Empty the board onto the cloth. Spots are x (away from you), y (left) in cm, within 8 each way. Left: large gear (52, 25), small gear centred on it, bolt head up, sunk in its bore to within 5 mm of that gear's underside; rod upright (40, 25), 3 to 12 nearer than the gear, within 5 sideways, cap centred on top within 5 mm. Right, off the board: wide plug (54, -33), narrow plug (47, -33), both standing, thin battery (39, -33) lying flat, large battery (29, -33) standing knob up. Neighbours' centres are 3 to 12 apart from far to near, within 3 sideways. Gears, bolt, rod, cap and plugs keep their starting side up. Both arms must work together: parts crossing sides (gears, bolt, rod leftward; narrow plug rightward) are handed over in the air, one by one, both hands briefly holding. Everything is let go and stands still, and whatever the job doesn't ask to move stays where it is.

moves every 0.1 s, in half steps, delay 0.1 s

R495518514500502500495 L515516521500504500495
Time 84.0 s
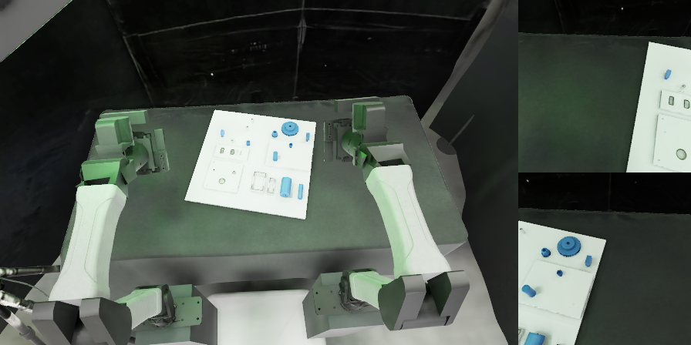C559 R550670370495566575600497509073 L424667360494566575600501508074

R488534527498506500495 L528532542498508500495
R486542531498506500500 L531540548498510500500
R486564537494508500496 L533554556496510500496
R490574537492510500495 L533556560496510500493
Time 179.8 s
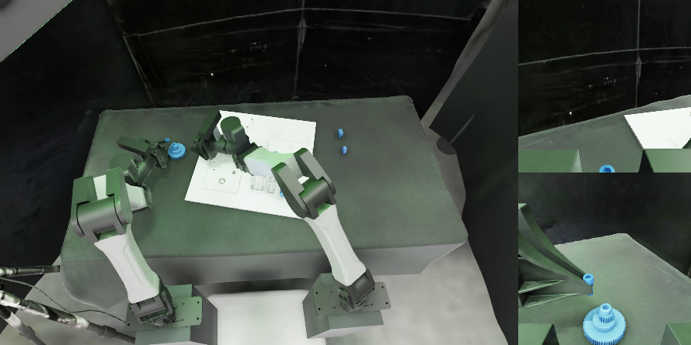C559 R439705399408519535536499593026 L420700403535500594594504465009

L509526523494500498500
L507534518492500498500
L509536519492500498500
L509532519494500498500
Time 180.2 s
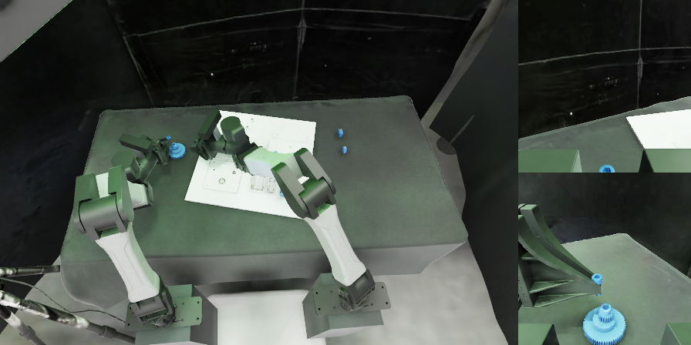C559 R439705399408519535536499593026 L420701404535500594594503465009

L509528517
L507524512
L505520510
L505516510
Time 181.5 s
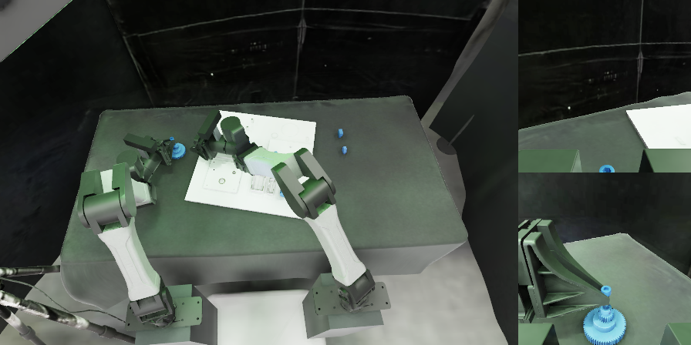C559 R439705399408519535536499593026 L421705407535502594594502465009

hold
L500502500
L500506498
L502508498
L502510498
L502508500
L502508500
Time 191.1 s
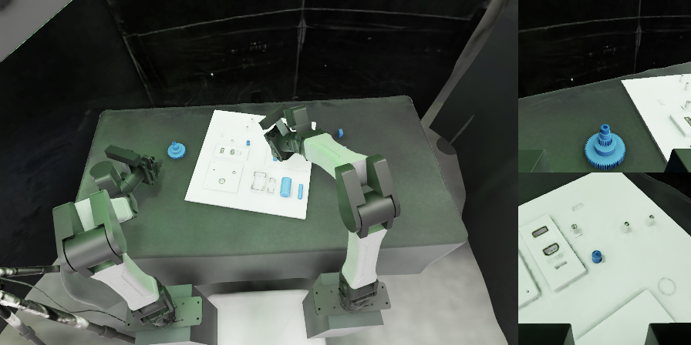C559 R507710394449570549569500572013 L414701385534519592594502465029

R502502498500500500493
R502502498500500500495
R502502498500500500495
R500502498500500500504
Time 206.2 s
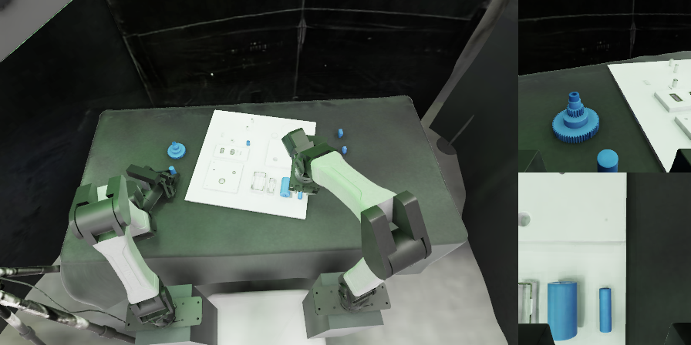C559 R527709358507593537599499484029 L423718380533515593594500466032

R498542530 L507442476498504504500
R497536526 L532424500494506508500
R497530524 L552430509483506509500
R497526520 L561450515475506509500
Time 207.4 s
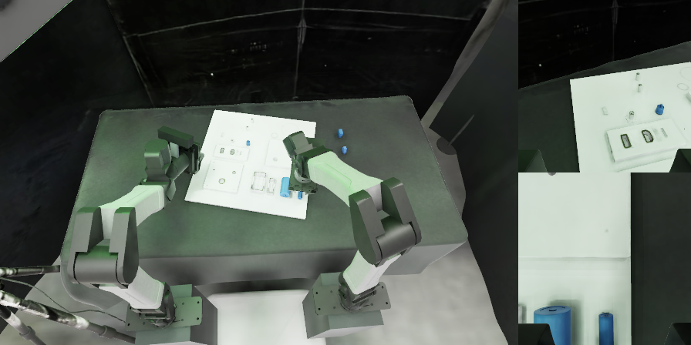C559 R527717362506592538599500484029 L450698390535539585592503461032

R497522510 L567520526467492510500
R499520510 L569520524467494510500
R500518508 L569516524467494510500
R500516508 L569516524467494510500
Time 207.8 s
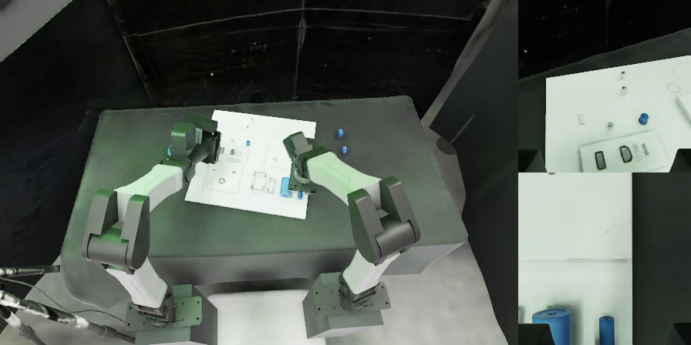C559 R527717363506592538599500484029 L463699396533551580592502461032

R500516506 L563522520469494510500
R500516508 L553526511471496510500
R500514506 L542530504473496511500
R498508504 L532528500477496509500
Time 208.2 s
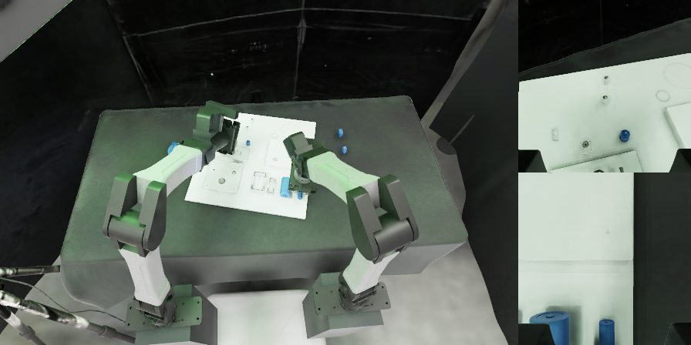C559 R527719363506593537599500485029 L473701401530561574592501461032

R498502504 L528520500482496507500
L520512499488498505500
L518506501490498503500
L518504501492500504500
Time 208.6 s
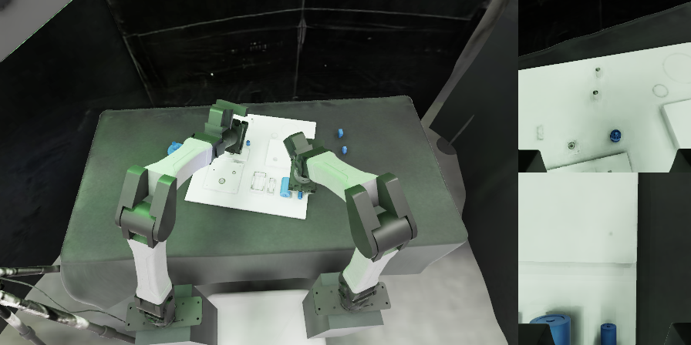C559 R527720364505593537599501486029 L477704402527566570593501463032

L520504503492500504500
L524504503492500504500
L524506503492500502500
L520504501492500502500
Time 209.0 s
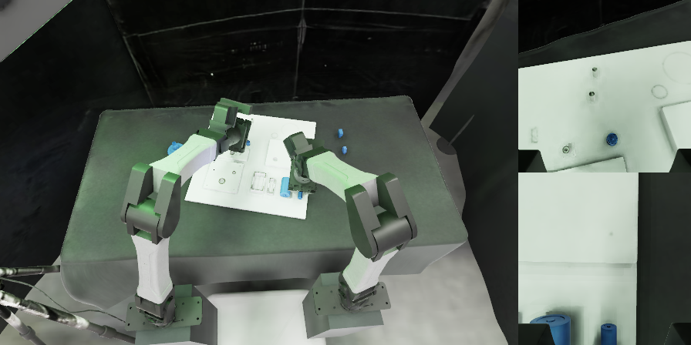C559 R527720364505593537599501486029 L479705403526568568593501463032

L514502499494500502500
L510500497
L508498496
L510496499
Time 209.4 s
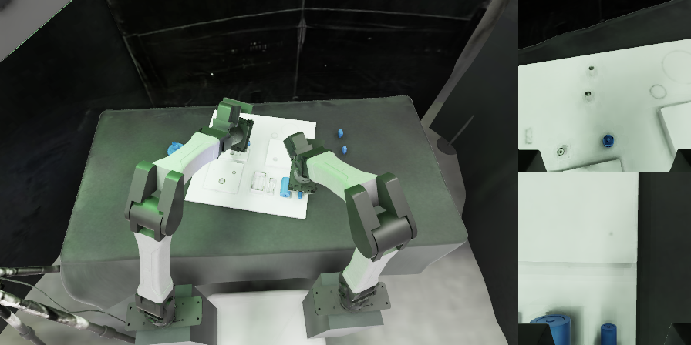C559 R527720364505593537599501486029 L480706403525570567593501463032

L510496499
L510496499
L508496498
L504498498
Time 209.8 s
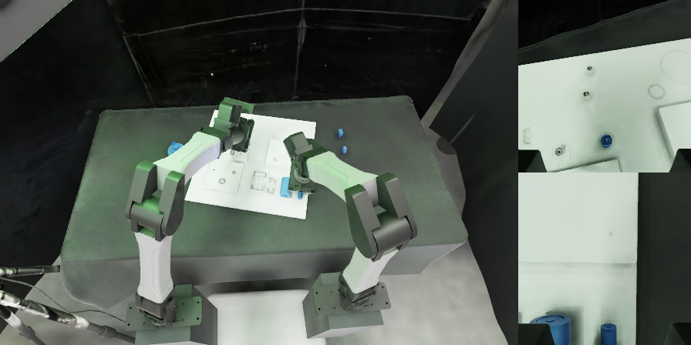C559 R527720364505593537599501486029 L481706403526570567593501463032

hold
hold
hold
hold
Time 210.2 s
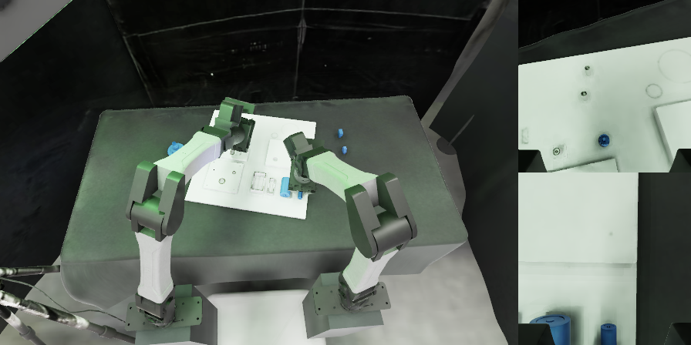C559 R527720364505593537599501486029 L481706403526570566593501463032

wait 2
R500498500500502500494
R500498500500502500494
R500498500500502500488
R500500500500502500489
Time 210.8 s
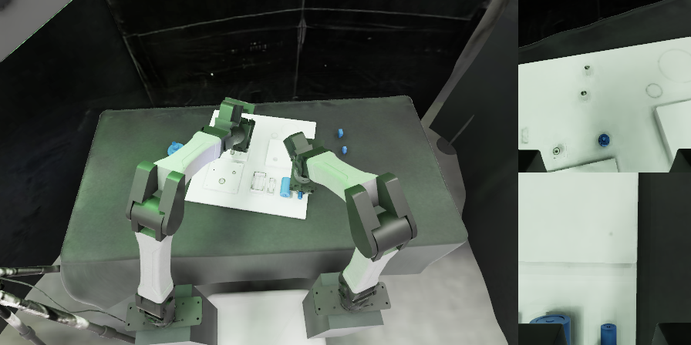C559 R527720364505593537599501486017 L481706403526570566593501463032

R500500498500502500490
R500500500500502500493
R500500500500500498495
R500498500500500498495
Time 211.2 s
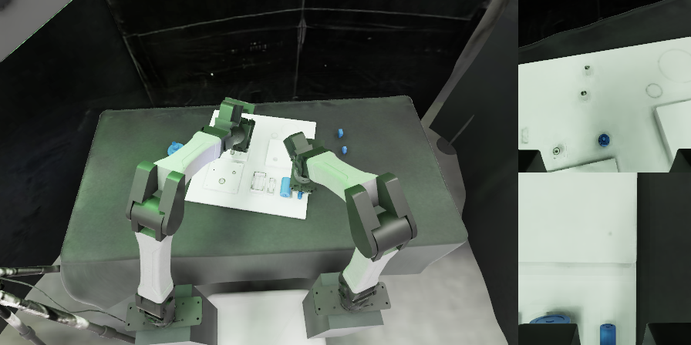C559 R527720363505593537599501485011 L481706403526570566593501463032

R500498500500500498504
hold
hold
hold
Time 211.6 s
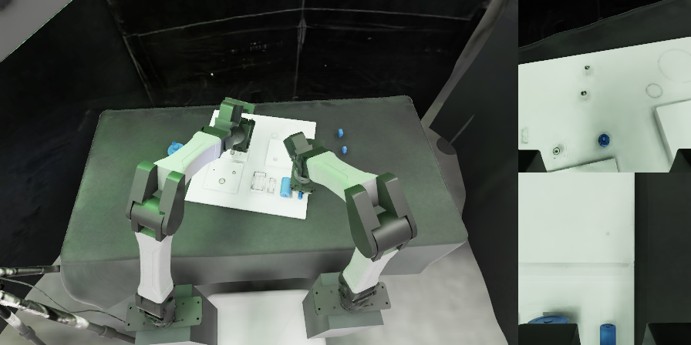C559 R527720363506593537599500484011 L481706403526570566593501463032

R500478500 L503504510
R500458500 L507508518
R515444511502498502500 L507516524
R531434520504494504500 L503522526
R555442527504490504500 L501522522
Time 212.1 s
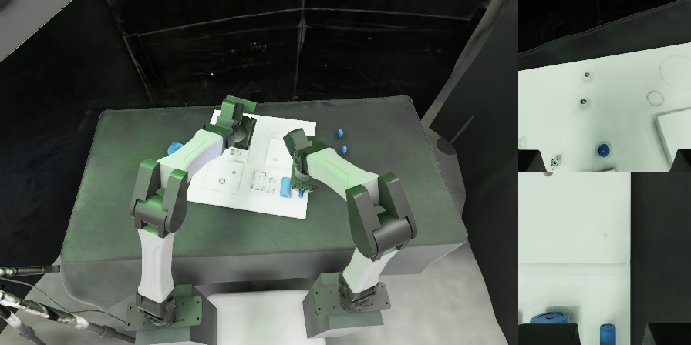C559 R529715364507593535599498484011 L482707406526570567593501463032

R570452532504484502500 L505518520
R568462532504480502500 L503512518
R566472532504476502500 L503512516
R566476536504474504500 L501514512
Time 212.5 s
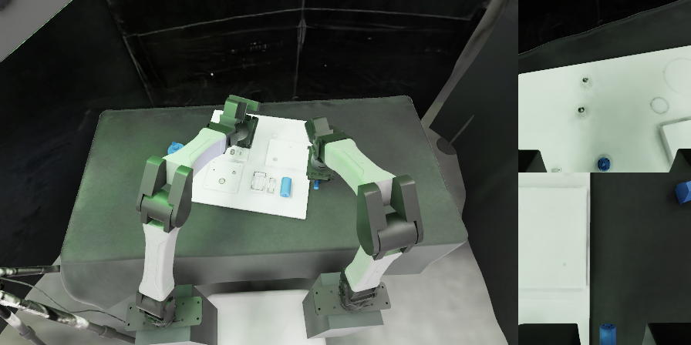C559 R542711369507593535599498486011 L484709410526570567593501463032

R564482538506474504500 L499516510
R566494542504474502500 L498518508
R566504542502472502500 L498516506
R562508542504472502500 L498516504
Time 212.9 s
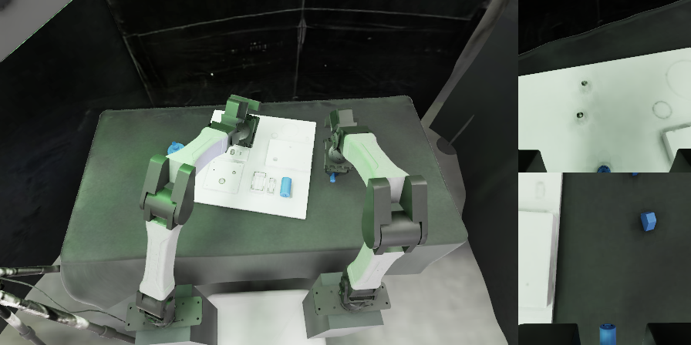C559 R555710374504593535600498492011 L484712411526570566593501463032

R560514541506474502500 L498514506
R552518541508476502500 L498514508
R542520542508476502500 L500512508
R532516542510480503500 L499508510
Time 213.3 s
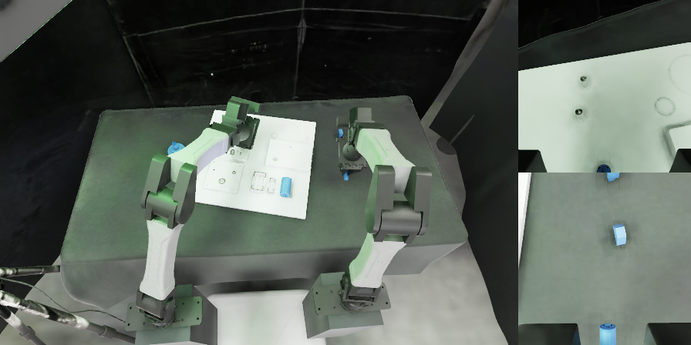C559 R565714377502594533600499499011 L484714411525571565593501463032

R522514537512482503500 L499506510
R514512535512486503500 L499506512
R512512533512488503500 L499506512
R510512529510490503500 L499506512
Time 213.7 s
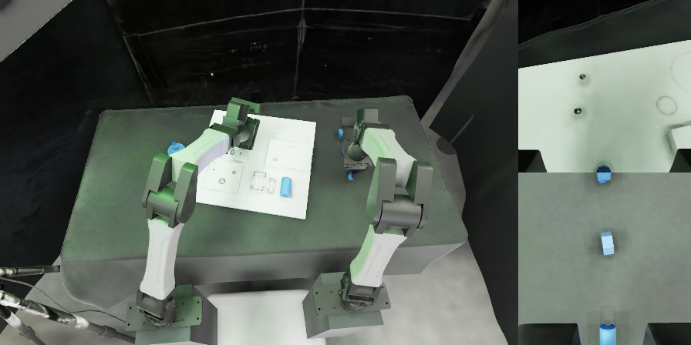C559 R568718379499594533600499504011 L484715411525571565593501463032

R507508526510490503500 L499504510
R503506522510492501500 L499502510
R501508522510494501500 L499502510
R499512520510494503500 L499502510
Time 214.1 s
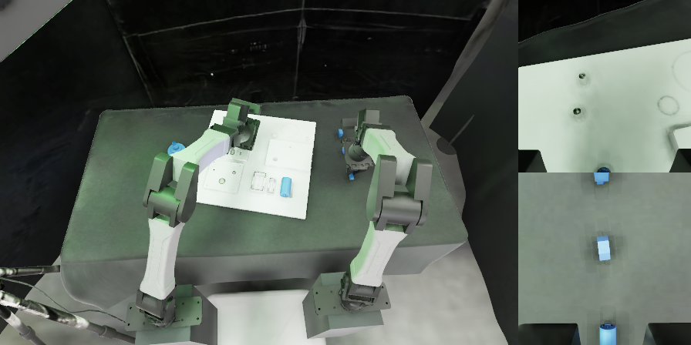C559 R569719381499594534600499505011 L484716411525571565593501463032

R499514514508494502500 L499502510
R497516510506494502500 L500502508
R498514506504494502500 L500500508
R498512504504496502500 L500500508
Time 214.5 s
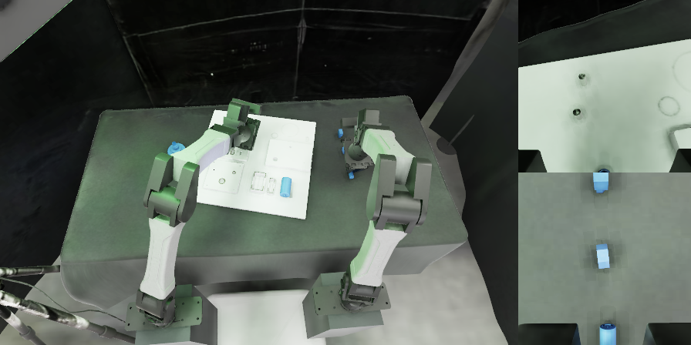C559 R569720382499593536600499506011 L484716412525571565593501463032

R498510504504496502500 L500500508
R498510504504496502500 L498500508
R498508504504496502500 L498500506
R498508504504496502500 L498500504
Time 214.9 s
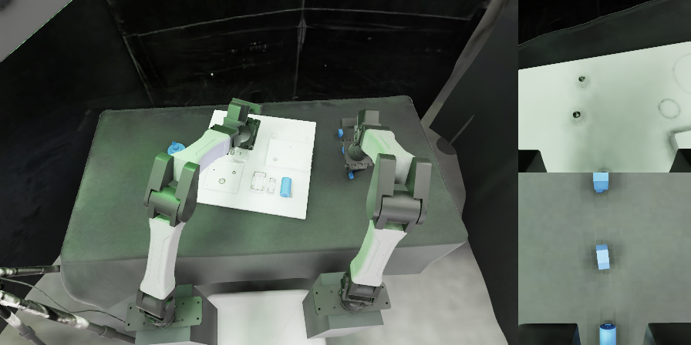C559 R569721382499593536600499506011 L484716412525571566593501463032

R498506502
R498502504
R498502502
hold
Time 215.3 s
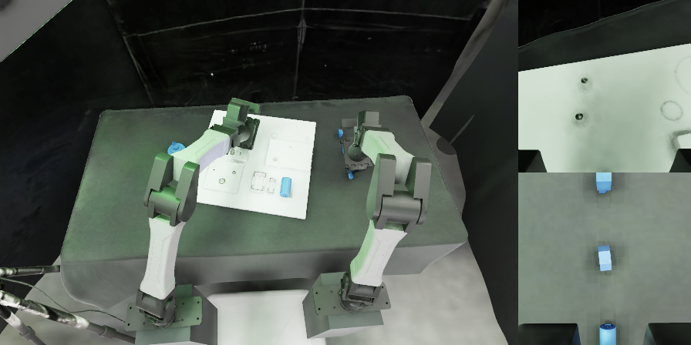C559 R569721383498593537600499507011 L484716413525570567593501463032

hold
hold
R500502500500498500519 L500500498500500500494
R500502500500498500519 L500500498500500500494
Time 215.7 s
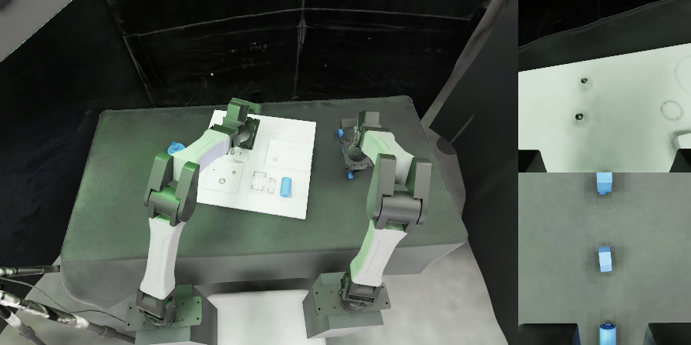C559 R569721383498593538600499507016 L484716413525570567593501463029

R498500498500500500514 L500500498500500500488
R494500498 L500500498500500500488
R496500498 L500500498500500500494
L500500498500500500494
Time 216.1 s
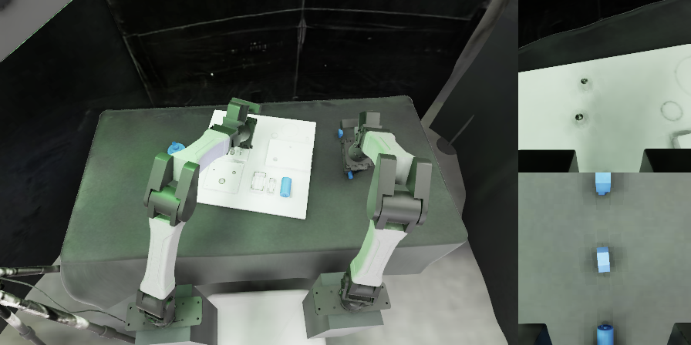C559 R570722383498592538600499508030 L484716413525570567593501463013

L500500498500500500493
L500502498500500500494
L500502496500500500495
L500502496500500500495
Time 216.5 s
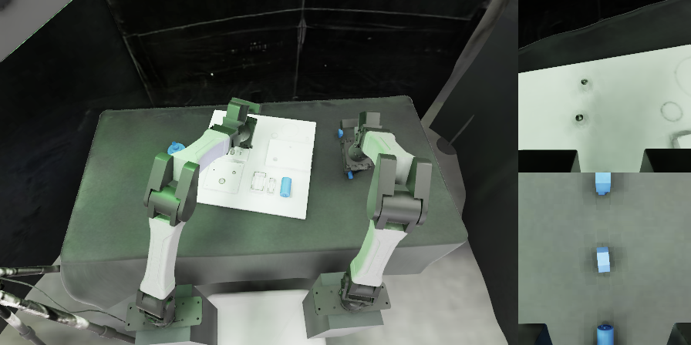C559 R570722383498592538600499508030 L484716413526570567593501463010

L500502496498500500504
L498502496
L498502496
L500502496
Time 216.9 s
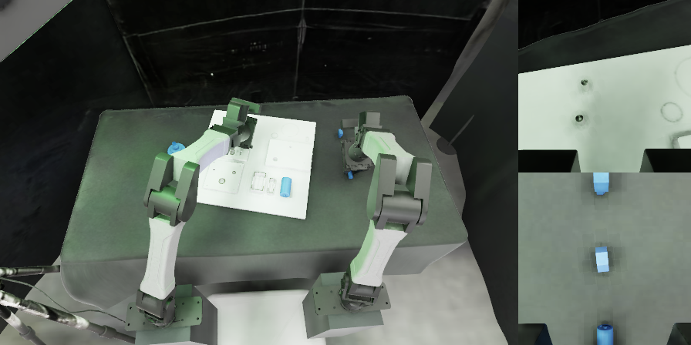C559 R570722383498592538600499507030 L484716413526570567593501463010

L498502496
L500502496
L498502496
L498502496
L498502496
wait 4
R499486490 L498480496
R499472484 L498460496
R487452473502500502500 L483440487500496502500
R478430469508502500500 L467422478500492502500
R465414474520506501500 L448416471506486500500
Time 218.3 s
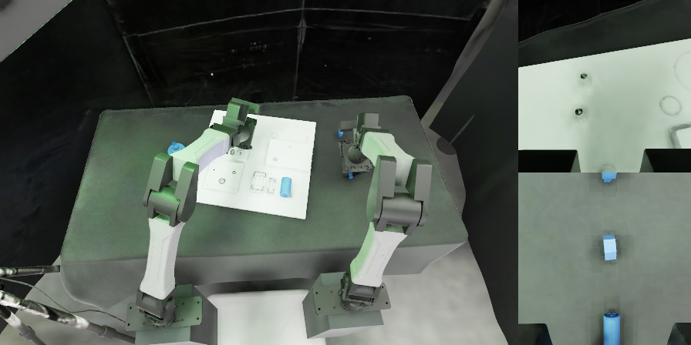C559 R567719378497594535600500508030 L483715410524573564593501463010

R457408480528508500500 L432418468508482498500
R461418484528512500500 L428434466508480498500
R459438486528514500505 L426452470508480498500
R457452486528516500505 L424466468508478498500
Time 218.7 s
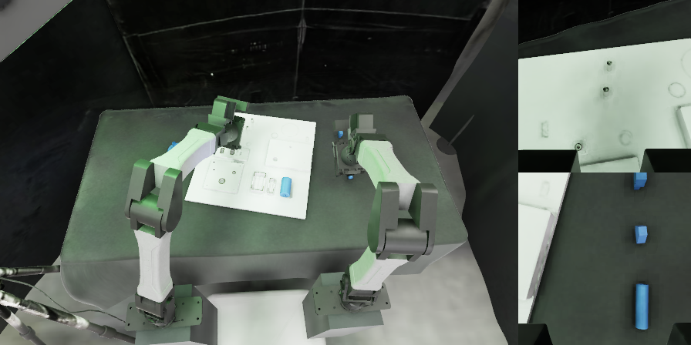C559 R557708372496589545600501507031 L472706403520573565595501470010

R455460485528516498500 L428470470510480499500
R449464489532518498500 L427464476514480499500
R446466493536520498500 L429456482518480499500
R448468495536520500500 L431452484520480499500
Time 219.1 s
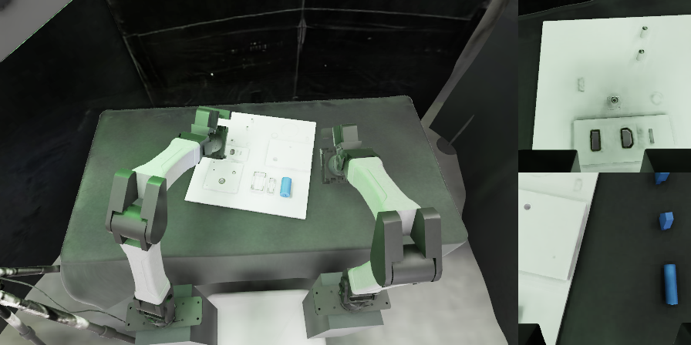C559 R546707365497585552600500505035 L459708393514576564598501478010

R446468497536522500505 L429454484520480499500
R446468499538524500505 L427458482518478499500
R446468499538524500500 L429462482516480499500
R446470495538524502500 L427464482516480499500
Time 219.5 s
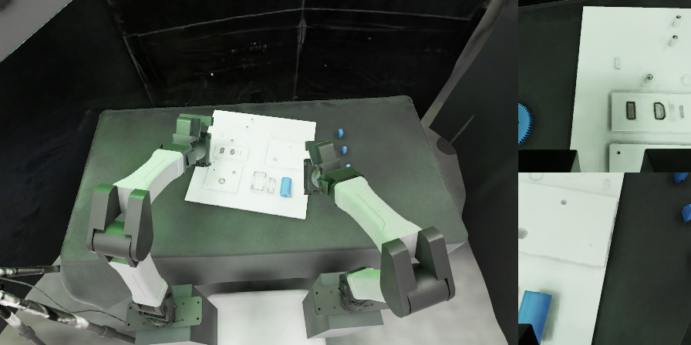C559 R534707358500579561600499502039 L447706385508575566599501487010

R446470495538526502500 L427464480516480499500
R446470497538526502500 L429464478516482499500
R450472499536526504505 L435466482516484501500
R462474504534526504505 L445466487516486501500
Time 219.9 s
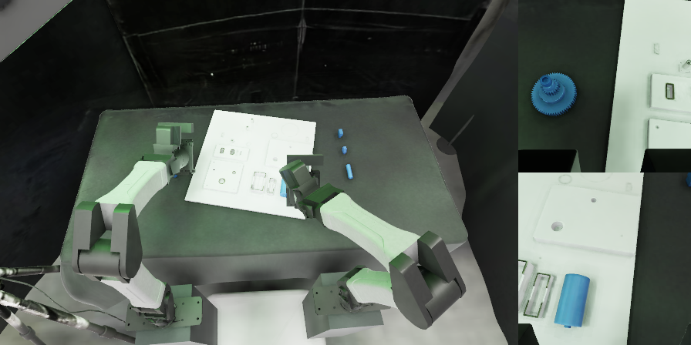C559 R523707352503572570600497499041 L435705378501575567600501498010

R472478506532526506500 L454468493516490501500
R477482511528524506500 L462472498514492501500
R481486513524520503500 L470472502514494501500
R487486515518518503500 L480474507514498501500
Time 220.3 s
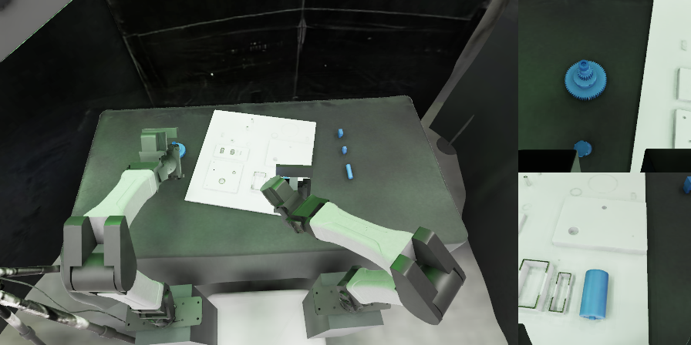C559 R517707350507565576600497493044 L428704374497574567600501504010

R489486515516516503500 L484474507514498503500
R491484516516514505500 L485474509514500503500
R487484513516510505500 L483472511514498503500
R485482513516510505500 L481472511514498503500
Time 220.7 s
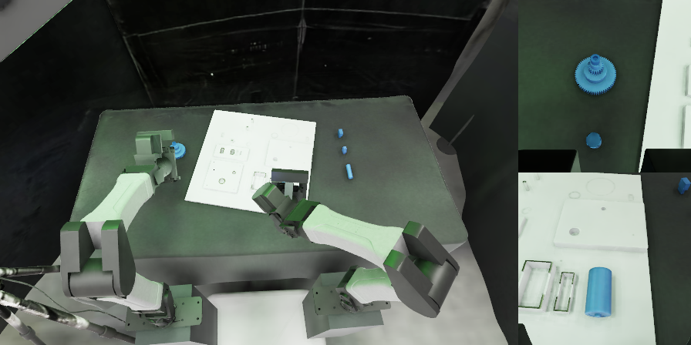C559 R515707349510562578599497489044 L426704372496574567600501505010

R485486511514510503500 L481472509514498503500
R489488513512510503500 L485474509514500503500
R493484516512508503500 L491474514512500503500
R497480518510508505500 L495476518512500503500
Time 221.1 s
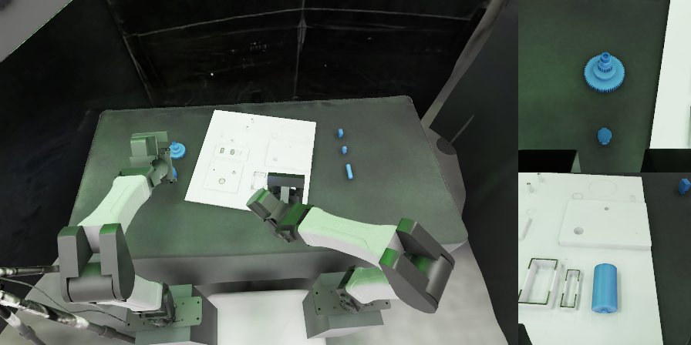C559 R514708348511560579599497488044 L424703371495574567600501507010

R497480520510506505500 L497476518512502503500
R497480518508506504500 L497476518512502503500
R497480518508506504500 L497476518512500503500
R495482518508504504500 L497476518512500501500
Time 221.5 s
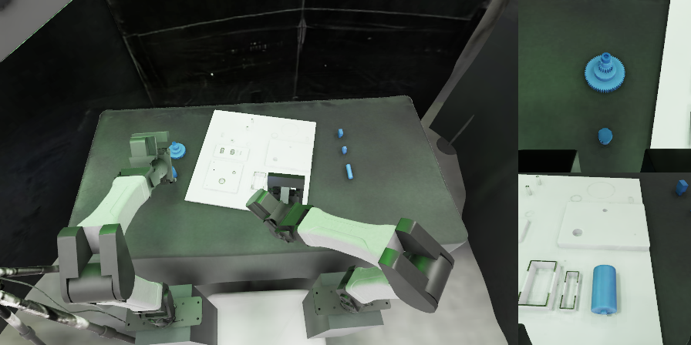C559 R514708348512559580599497487044 L424703371495573568600501507010

R493482516508502504500 L497480514510500501500
R493484514506502504500 L497486510506500500500
R495488510 L498492506
R498494506 L500498504
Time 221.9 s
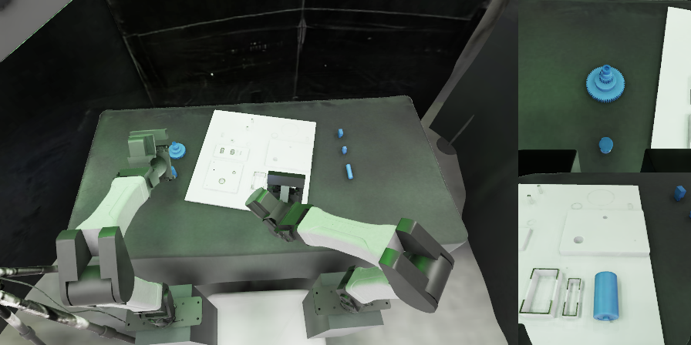C559 R513706350512557581599500486044 L423701373494570571600501507010

hold
R502502498
hold
R502502498
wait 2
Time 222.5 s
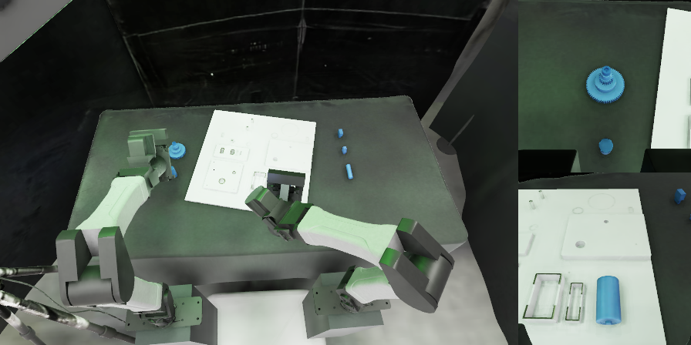C559 R513705350512556582599500485044 L423700373495570572600501507010

hold
L500504498
L500504498
L500504498
R505510514506500496500 L501506512
R510516531516502495500 L503508526
